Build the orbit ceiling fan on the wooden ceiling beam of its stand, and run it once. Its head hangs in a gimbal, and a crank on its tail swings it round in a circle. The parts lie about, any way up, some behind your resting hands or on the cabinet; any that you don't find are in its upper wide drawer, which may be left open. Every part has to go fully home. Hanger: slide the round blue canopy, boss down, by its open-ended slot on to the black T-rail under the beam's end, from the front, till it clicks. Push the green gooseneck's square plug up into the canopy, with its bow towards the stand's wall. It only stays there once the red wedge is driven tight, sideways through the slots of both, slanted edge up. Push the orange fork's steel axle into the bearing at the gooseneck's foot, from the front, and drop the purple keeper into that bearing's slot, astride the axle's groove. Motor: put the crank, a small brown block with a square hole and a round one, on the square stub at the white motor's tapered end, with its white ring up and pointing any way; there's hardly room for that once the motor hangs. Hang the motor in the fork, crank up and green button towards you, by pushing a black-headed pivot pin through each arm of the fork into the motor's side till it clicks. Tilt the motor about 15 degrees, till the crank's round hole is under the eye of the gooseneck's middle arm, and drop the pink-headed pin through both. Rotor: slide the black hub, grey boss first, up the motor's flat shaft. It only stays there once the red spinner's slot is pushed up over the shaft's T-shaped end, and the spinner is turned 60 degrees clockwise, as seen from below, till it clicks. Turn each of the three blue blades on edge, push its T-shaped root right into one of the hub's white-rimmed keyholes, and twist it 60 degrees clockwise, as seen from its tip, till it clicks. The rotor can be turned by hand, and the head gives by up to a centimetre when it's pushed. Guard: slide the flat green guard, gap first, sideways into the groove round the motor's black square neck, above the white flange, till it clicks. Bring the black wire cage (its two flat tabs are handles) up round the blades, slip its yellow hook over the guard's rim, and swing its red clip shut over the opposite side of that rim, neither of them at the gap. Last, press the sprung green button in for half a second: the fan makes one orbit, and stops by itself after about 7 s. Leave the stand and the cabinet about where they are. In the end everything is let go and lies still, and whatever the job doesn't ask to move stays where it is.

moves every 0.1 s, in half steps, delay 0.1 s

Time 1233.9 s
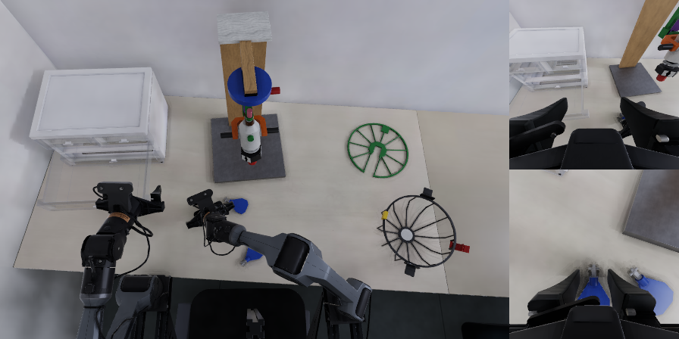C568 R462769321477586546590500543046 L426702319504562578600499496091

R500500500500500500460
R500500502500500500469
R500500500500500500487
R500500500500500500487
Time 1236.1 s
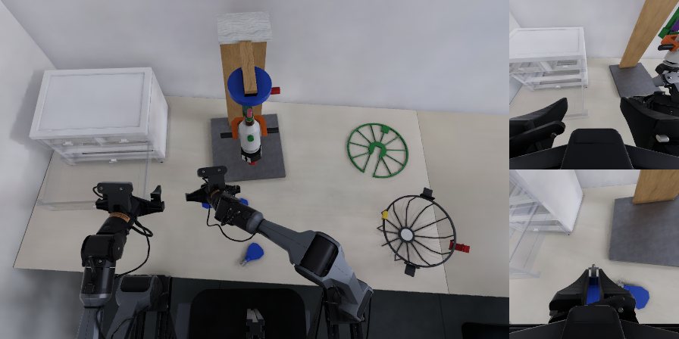C568 R465737334464576554593530520015 L426702319504562578600499496091

R518428525500518530490 L525496514508508494460
R520426525498518530490 L552492527513514487460
R519432521498516528490 L558490532517518485460
R521428521500516530490 L564492534519518479467
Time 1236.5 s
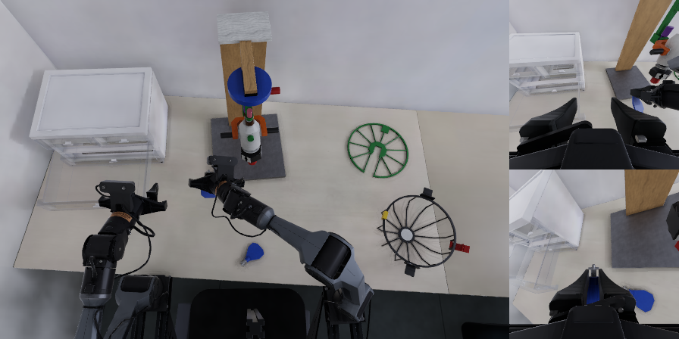C568 R467727338459570558590543512015 L429700320509558581600496491051

R523422521500516532490 L568498536517518479480
R523426519500516530490 L564500532515516481493
R525424518500516530490 L562496530517514479500
R529422516500516532490 L562496528517512477500
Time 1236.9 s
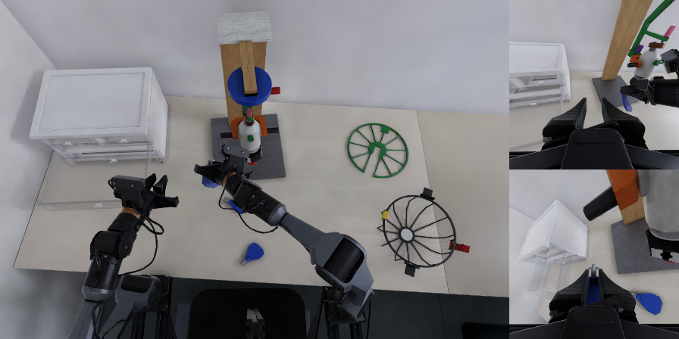C568 R471714343454562564581558502015 L441697326525546585597485480025

R527426516500514532490 L558496526517510477500
R531424514502514532490 L556496525517508477500
R533422514502514532490 L552496523516506475500
R533426512502514532490 L547498521514504475500
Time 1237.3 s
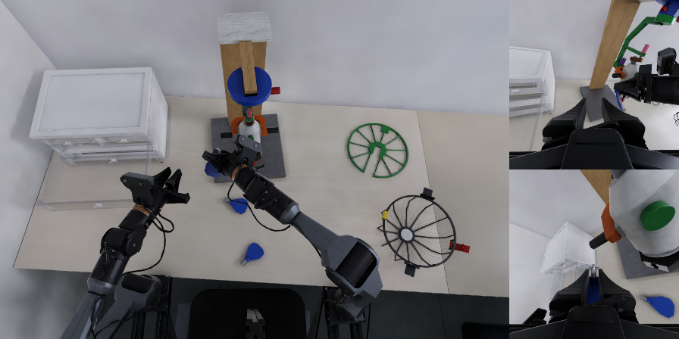C568 R476704346450554568572570497015 L449695329534534588593475473025

R535422510502514532490 L545498519514502475500
R539420508502514532490 L543498515514502473500
R538422506502512532490 L541498511514502473500
R524448502501508522490 L537500508516498469500
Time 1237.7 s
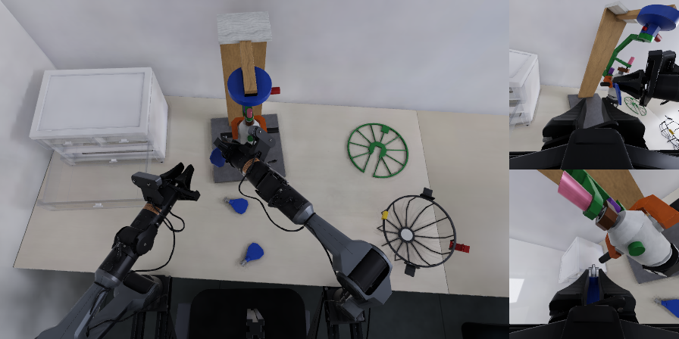C568 R482691349448544573558581492015 L457693331540521589588465468025

R510474497501502512490 L534500506520494467500
R502492496 L532502500522490469500
R500496496 L528500494522486471500
R500494496 L527498488521490481500
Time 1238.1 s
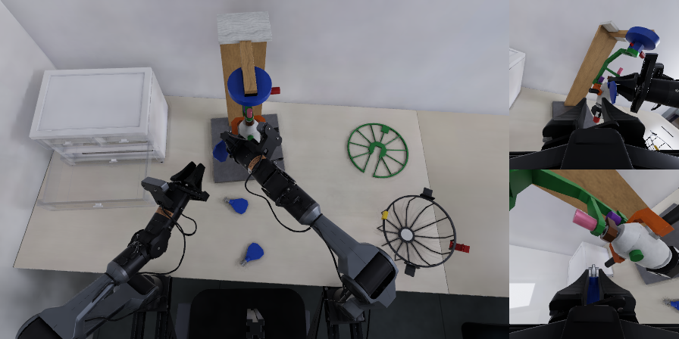C568 R484687350448541575552585490015 L466692331541501591579450465025

R500494494 L523500489515492489500
R500494496 L521498489512496495500
R500494496 L517504491510498499500
R500494494 L514508493506498502500
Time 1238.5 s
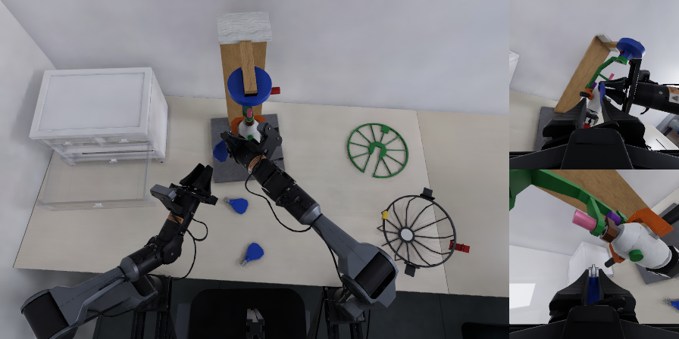C568 R484687350448541575552585490015 L470689329539490591576447462025

R500494496 L514510493506498502500
R500494496 L514510493
R500494496 L512508493504498502500
R500494496 L512508495504498502500
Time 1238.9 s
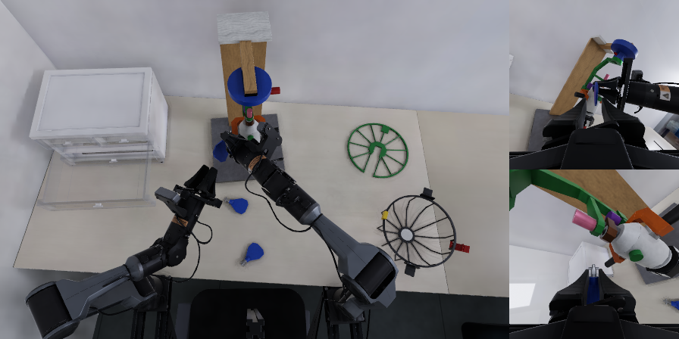C568 R484687350448541575552585490015 L473688328540487591575447460025

R500494496 L506508498
R502496496 L502510500
R502496496 L500510500
L500512502
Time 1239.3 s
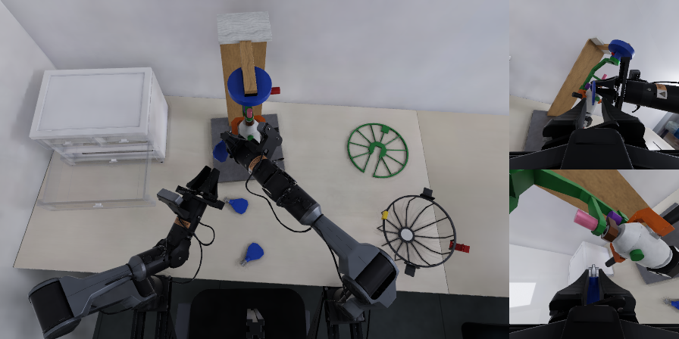C568 R484686350447540575552585491015 L474688327540485591574447459025

L498512502
L498512502
L498512502
L498512502
L498512502
L498512502
L498510500
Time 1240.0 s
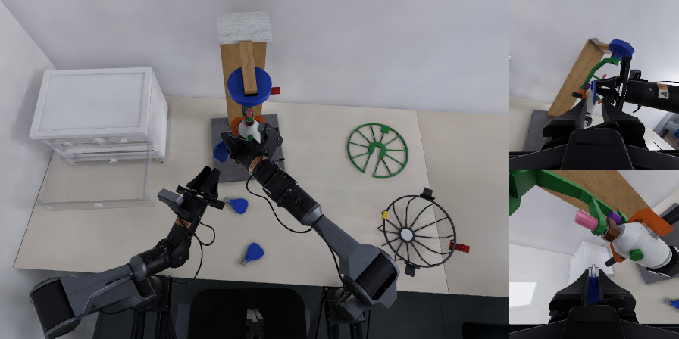C568 R484686349447540575552585491015 L474688327539485591574447459025

L498510500
L498510500
L498510500
L498510500
L498510500
L505504516498496504500
L514500531498490506500
L519494541498490506500
L517490543498490504500
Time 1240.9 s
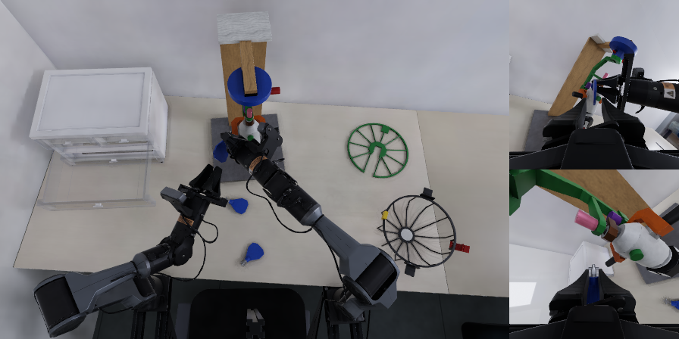C568 R484686349447540575552585491015 L476688330537487592576448462025

L510492531498494504500
L510498527
L510500525
L511500523
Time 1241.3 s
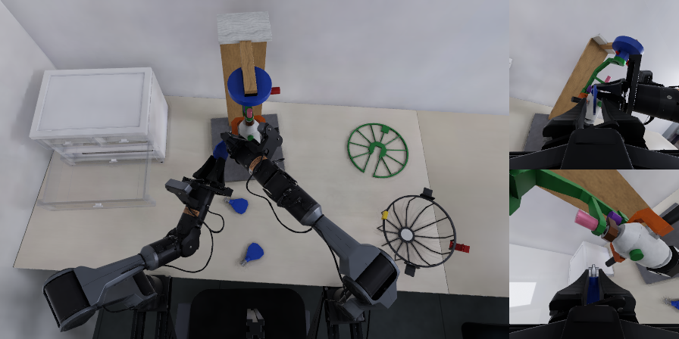C568 R484686349447540575552585491015 L477687335534487593578449465025

L511500515
L511500515
L511500515
L511498517
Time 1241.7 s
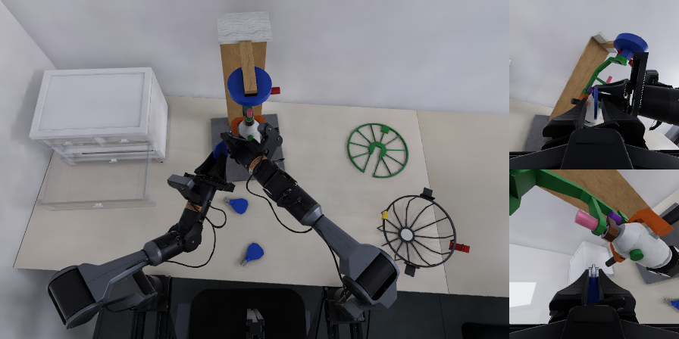C568 R484686349447540575552585491015 L478687338534488593579450465025

L511498519
L509500515
L507500510
L506502504
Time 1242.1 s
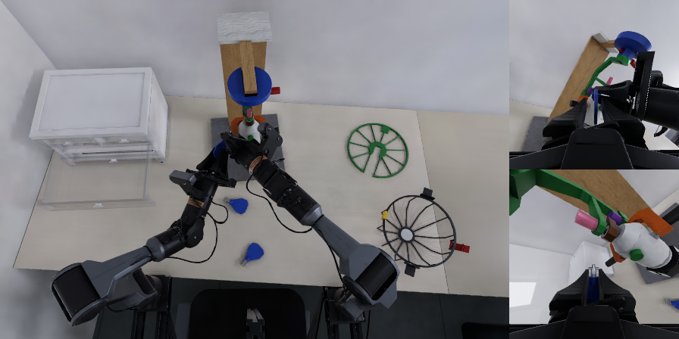C568 R484686349447540575552585491015 L479687340534488593579450465025

L504502502
L504502502
L504500502
L504500502
L504502502
L504500502
L504500502
L504502502
L504500502
L504500502
L504500502
L508500503
L510502503
L508502501
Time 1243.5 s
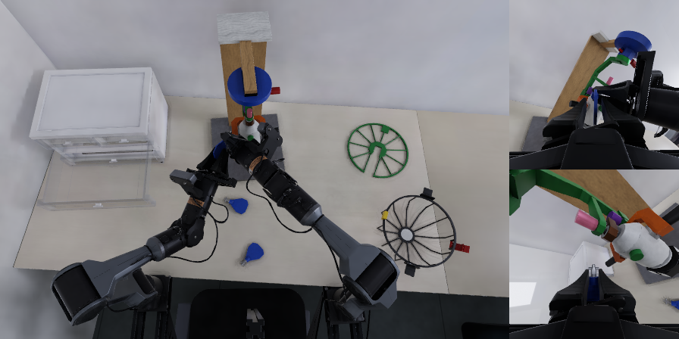C568 R484686349447540575552585491015 L480686340534488593579449464025

L506502502
L504500502
L504500502
hold
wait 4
